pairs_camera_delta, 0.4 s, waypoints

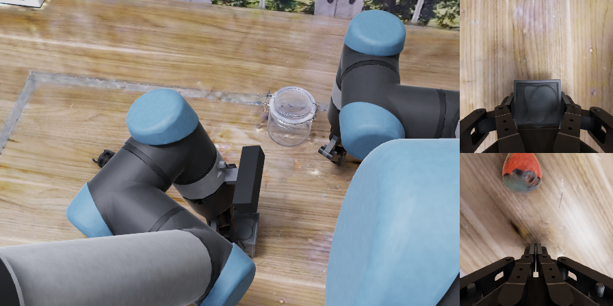R 192 4 927, 0 56 83, -66 62 -42, 1. L 14 120 830, 34 57 75, -16 82 -55, 52. Camera 796, 0 -56 -83

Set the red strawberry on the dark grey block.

R: position x=+31 y=-4 z=-41 rotation rx=-0.2 ry=+1.3 rz=+2.0 grip=+56 | L: position x=+6 y=-38 z=-26 rotation rx=-0.1 ry=-2.2 rz=-2.9 grip=-40
